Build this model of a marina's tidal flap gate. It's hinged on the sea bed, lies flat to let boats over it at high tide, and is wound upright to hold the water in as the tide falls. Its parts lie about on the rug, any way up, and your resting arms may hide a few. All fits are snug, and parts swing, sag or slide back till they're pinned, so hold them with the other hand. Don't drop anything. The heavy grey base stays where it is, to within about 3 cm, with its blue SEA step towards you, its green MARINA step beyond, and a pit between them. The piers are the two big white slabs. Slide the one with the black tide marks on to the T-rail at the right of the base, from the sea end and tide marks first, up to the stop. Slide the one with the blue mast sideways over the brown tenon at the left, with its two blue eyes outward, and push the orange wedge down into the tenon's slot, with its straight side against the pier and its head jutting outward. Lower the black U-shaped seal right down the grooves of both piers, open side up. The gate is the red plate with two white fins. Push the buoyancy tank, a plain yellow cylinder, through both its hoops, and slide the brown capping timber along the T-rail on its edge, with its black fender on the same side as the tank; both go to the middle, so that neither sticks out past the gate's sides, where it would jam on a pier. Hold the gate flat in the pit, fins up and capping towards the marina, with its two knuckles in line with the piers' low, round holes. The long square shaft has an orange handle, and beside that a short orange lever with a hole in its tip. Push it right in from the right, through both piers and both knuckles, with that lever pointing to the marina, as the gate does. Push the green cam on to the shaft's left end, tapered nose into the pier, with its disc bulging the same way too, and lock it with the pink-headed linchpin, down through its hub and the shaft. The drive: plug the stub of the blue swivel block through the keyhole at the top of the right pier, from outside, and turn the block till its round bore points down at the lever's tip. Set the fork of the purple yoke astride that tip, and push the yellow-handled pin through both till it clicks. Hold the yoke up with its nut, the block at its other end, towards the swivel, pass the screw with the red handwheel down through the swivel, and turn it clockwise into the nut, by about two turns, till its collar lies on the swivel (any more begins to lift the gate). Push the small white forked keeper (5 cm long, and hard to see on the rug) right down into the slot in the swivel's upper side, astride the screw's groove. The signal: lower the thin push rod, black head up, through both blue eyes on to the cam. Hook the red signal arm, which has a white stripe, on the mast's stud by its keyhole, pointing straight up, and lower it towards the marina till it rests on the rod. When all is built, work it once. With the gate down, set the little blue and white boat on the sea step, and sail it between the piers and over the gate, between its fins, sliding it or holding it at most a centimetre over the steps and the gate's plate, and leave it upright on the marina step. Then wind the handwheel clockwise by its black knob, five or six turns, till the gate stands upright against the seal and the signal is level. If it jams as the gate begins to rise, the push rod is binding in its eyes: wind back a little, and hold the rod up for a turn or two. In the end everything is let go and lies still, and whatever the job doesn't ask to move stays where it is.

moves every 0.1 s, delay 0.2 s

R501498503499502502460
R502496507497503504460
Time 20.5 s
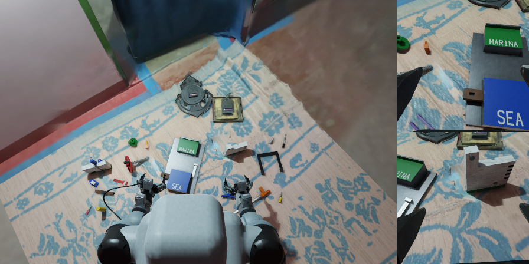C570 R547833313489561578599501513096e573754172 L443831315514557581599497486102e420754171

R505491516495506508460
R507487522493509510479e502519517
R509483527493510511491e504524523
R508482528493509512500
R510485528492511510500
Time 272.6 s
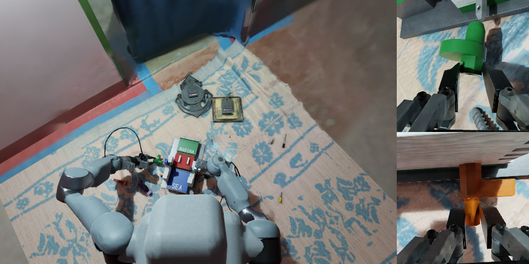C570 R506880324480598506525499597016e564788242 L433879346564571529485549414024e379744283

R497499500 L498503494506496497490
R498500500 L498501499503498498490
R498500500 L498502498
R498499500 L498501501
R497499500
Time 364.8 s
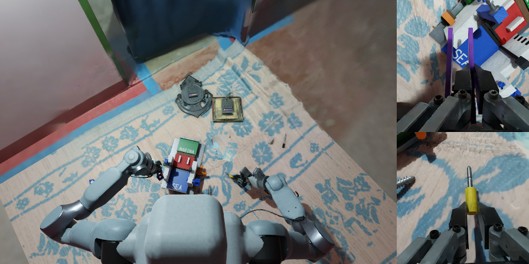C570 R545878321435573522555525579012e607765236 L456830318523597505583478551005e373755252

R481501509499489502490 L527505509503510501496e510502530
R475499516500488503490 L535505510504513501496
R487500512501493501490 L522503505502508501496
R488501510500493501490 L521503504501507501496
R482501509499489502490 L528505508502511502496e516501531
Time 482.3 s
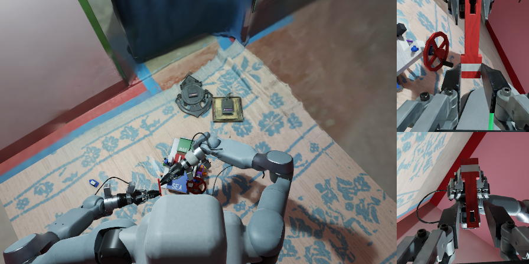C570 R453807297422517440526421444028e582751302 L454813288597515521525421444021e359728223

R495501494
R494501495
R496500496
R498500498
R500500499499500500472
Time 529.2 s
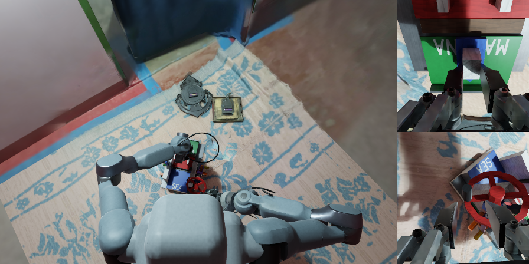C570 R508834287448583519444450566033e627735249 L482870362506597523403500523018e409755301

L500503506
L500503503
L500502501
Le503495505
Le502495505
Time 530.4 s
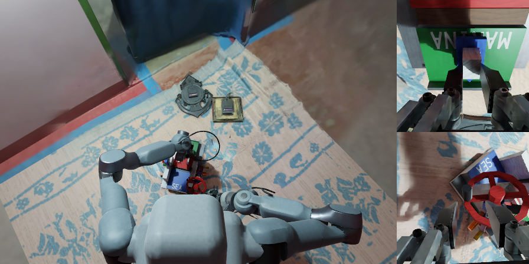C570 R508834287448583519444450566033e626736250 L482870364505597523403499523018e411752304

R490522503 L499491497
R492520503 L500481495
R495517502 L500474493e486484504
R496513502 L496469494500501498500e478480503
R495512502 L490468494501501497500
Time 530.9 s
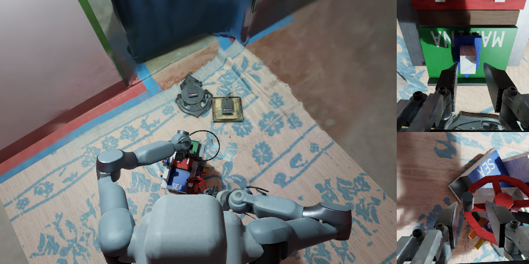C570 R503843289448583519444450566033e622743252 L481862362505597523403499523029e405748304

R496509501 L479472494501501496500
R498506501 L477475494500502494500
R499504500 L479480496500501495500
R500503500 L478481495501501495500
L477480492501502494500
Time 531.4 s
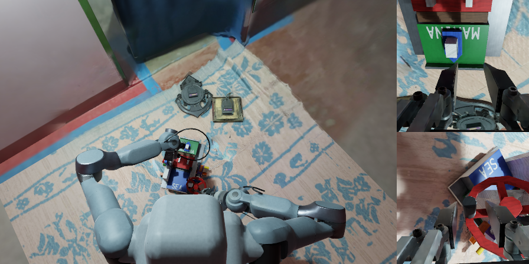C570 R501846289448583519444450566033e621747253 L470851361511596524403505523029e392739300

L473482494500501495500e470477484
R500501499500500499467 L475485493500501497500e475478486
R500500499500500499467 L471488491501501498500
R500500499500500500479 L471491489
R499499499500499500487 L471493486
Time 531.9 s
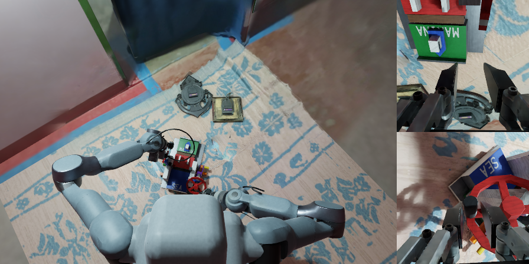C570 R502847289449584519443451566014e620747254 L457843358519595526404512525029e378730291

R500499500500499500487 L472494484
R499499500500500500487 L471496484
R499500499 L473495481499500501500
L474493479
L476494479499500502500e487484482
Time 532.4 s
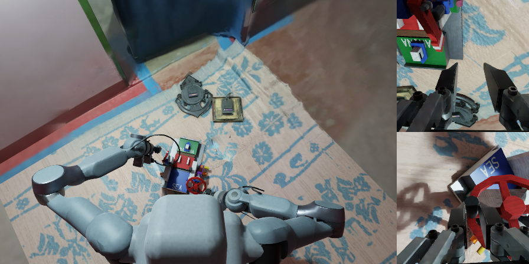C570 R502847289449584519443451566014e620747254 L440840349518595525404512525029e367723279

L481494480499500504500e491486488
L487493482499500505500
L490494484499500504500
L492496486499500503500
L493497489500500503500
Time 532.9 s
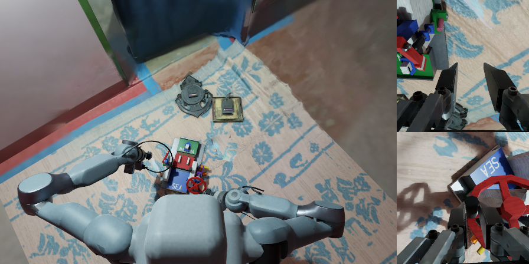C570 R502847289449584519443451566014e620747254 L431838342512596524403506524029e363718273

L496497491
L497497493500500502500
L496498494500500503500e500494502
L498497493499500502500e500493503
L497497493499500502500
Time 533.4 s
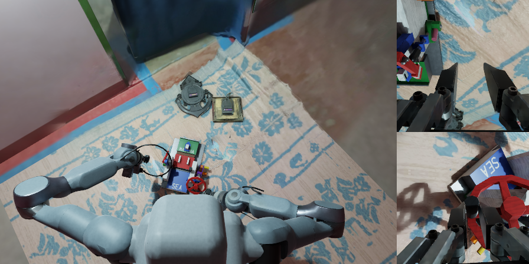C570 R502847289449584519443451566014e620747254 L428836338508597524403502523029e361717271

L497497493500500503500
L498499494
L501499497
hold
hold
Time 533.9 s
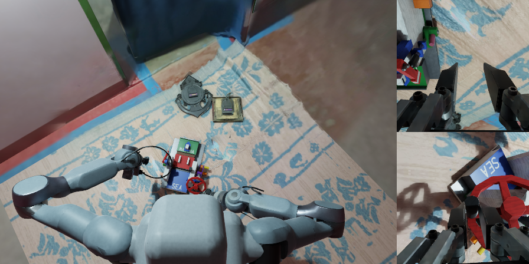C570 R502847289449584519443451566014e620748254 L427836335505597524403499523029e361715271

hold
R490504498
R480509496
R475509498
R476506503
R476501508
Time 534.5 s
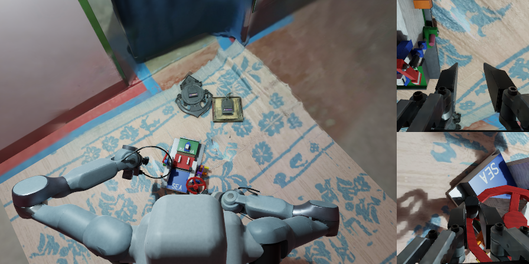C570 R495849288449584519443450566014e616753256 L427835335504597523403499523029e361715271

R477497511501500500490
R481493514
R485490516
R489486519
R492482522
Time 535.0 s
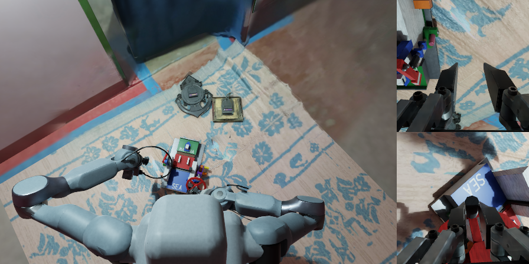C570 R484846294449584520443450566015e609760261 L427835335504597523403499523029e361715271

R498480523502500500490e499500503
R503478522e502497500
R510480518
R515481516
R521484511
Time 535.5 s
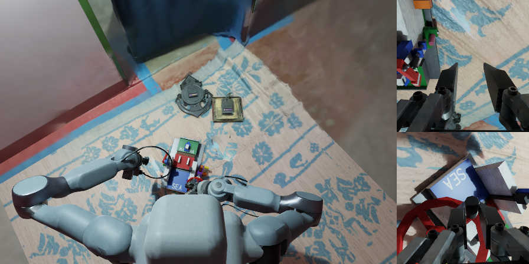C570 R485837303449584521443449565015e610757263 L427835335504597523403499523029e361715271

R524487507
R525491502
R526495499501500500490
R526500493
R525504490
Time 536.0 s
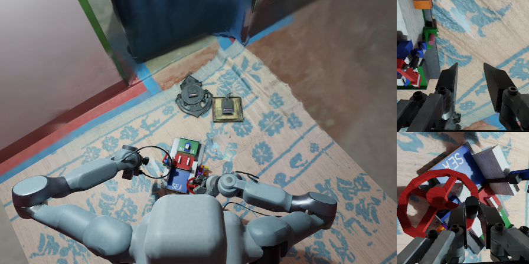C570 R497833304449583522443448564015e617749259 L427835335504597523403499523029e361715271

R521509486
R518512483
R513517480500500499490
R509521477
R505514485
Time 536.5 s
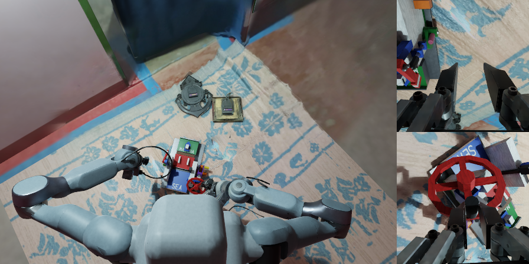C570 R505837298449583523443447563015e623743253 L427835335504597523403499523029e361715271

R500513488
R496512490
R496513488
R498507494
R497506496
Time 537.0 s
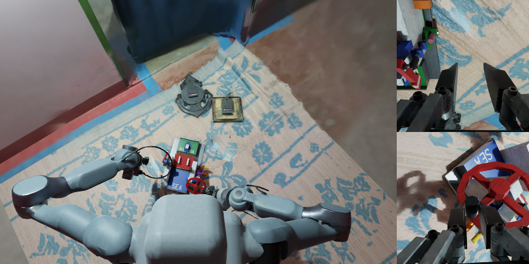C570 R505843292449583522443448564015e622744251 L427835335504597523403499523029e361715271

R495506496
R494506496
R495505497
R495505497
R495505498
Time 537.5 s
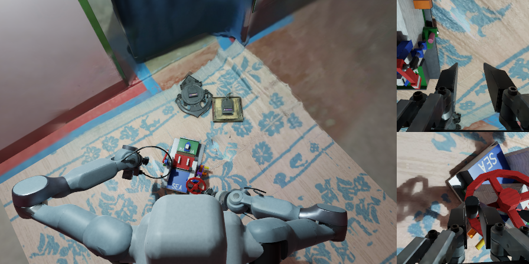C570 R503846290450583522443448564015e621747251 L427835335504597523403499523029e361715271

R495504498
R497502499
hold
hold
hold
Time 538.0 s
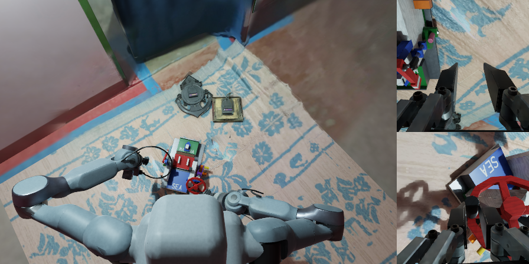C570 R501847289449583522443448564015e619749251 L427835335504597523403499523029e361715271

R490506498501500500490
R480511496
R474509499
R473504504
R475498509
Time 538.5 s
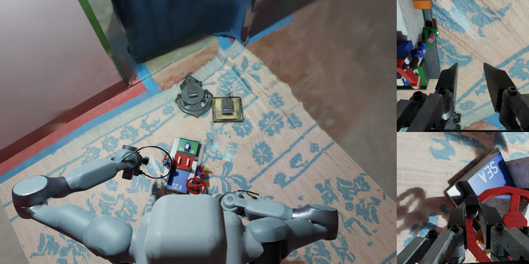C570 R494850288449583523443448563015e615754253 L427835335504597523403499523029e361715271

R477495512
R481490516501500499490
R484486519
R491481521e493505506
R496478523e497501504
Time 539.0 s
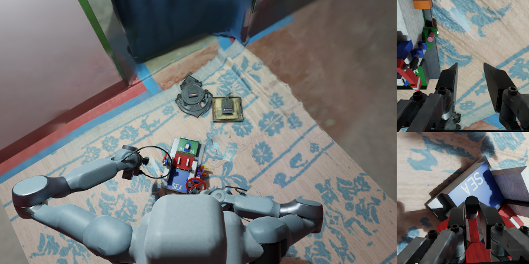C570 R483846295450584523442448563015e608762258 L427835335504597523403499523029e361715271

R504477521
R509477519
R517479515
R521482512
R525487506
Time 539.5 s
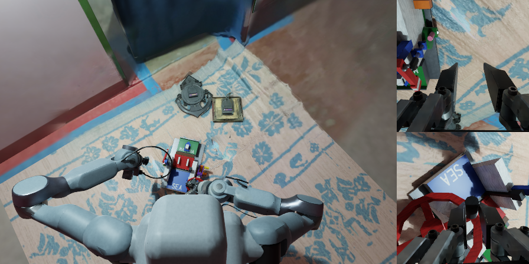C570 R486837303450583523443448563015e609759260 L427835335504597523403499523029e361715271

R527490502
R529496496501500500490
R528500493
R525507488
R522511485
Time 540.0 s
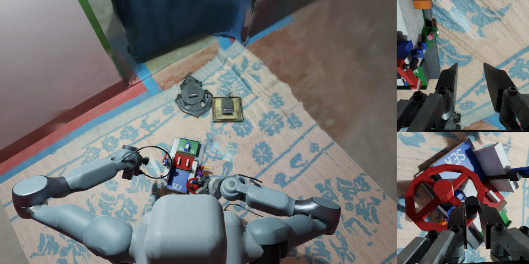C570 R499833303449583524442447562015e618749255 L427835335504597523403499523029e361715271

R518516481
R514521477
R506523477
R500525477
R491523483
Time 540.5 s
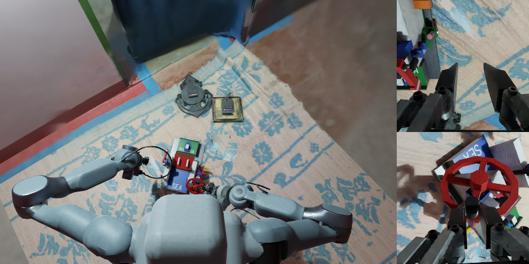C570 R506840295450583525442446562015e622745249 L427835335504597523403499523029e361715271

R485521486500500499490
R480517491
R477514494
R475509500
R474505503
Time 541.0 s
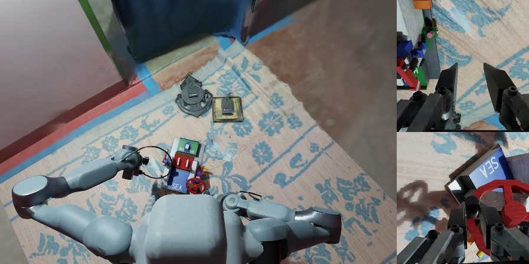C570 R497850288450583525442447562015e616754249 L427835335504597523403499523029e361715271

R475499509
R476495513
R481489516
R485486518
R491482520
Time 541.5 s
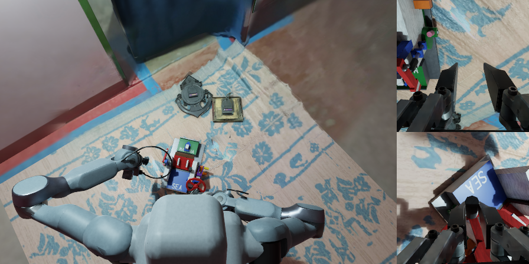C570 R485849292450583525442447562015e608763254 L427835335504597523403499523029e361715271

R495478523e497502506
R503476522e503497502
R509477520
R516479515501501500490
R521481512
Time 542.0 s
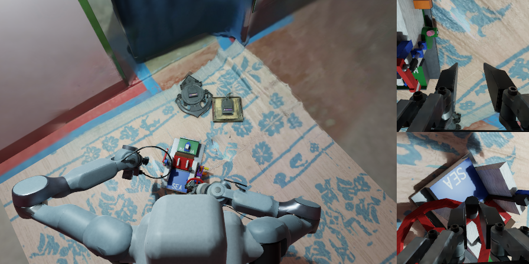C570 R484838302450583524442447562015e608761257 L427835335504597523403499523029e361715271

R526486507
R528489503
R528496498
R528500494
R526506489
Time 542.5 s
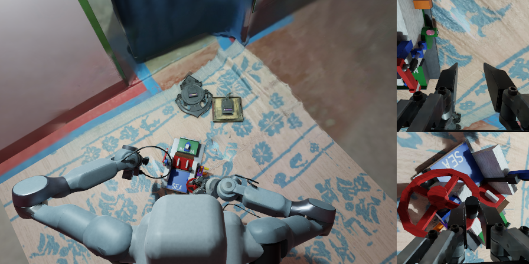C570 R496833304450583525442446562015e616753254 L427835335504597523403499523029e361715271

R524511485
R518516482
R514520479
R507523479
R501526478
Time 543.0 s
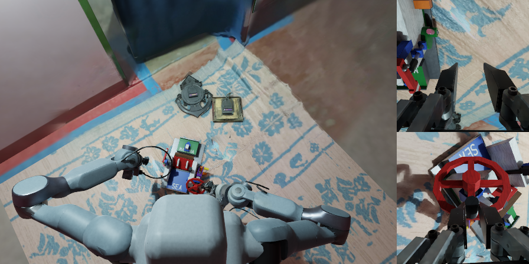C570 R505837297450582526443445561015e622746248 L427835335504597523403499523029e361715271

R492523483
R487521486
R481518491
R478515494
R475509500
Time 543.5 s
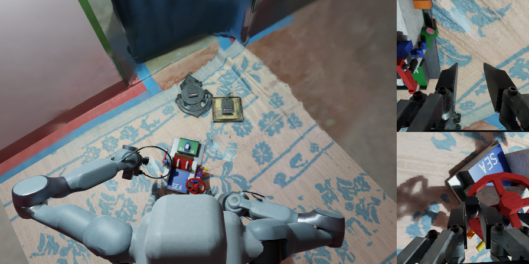C570 R500848289450583525442447562015e618752246 L427835335504597523403499523029e361715271

R474505504
R485502504
R489499506
R489498508
R485496509
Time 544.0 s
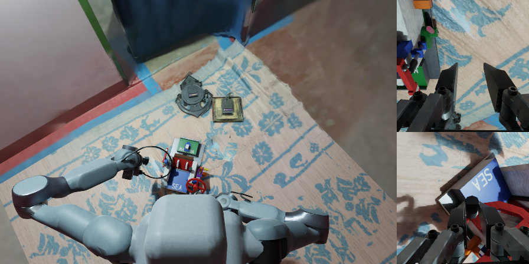C570 R489850290450583525442447562015e610762249 L427835335504597523403499523029e361715271

R493498506
R493493510
R490488515
R492489513
R498495506
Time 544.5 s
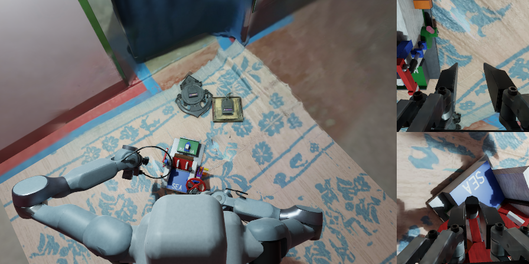C570 R484848294451583525442447562015e607764251 L427835335504597523403499523029e361715271

hold
hold
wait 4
R498492509
R496484516
R499477521
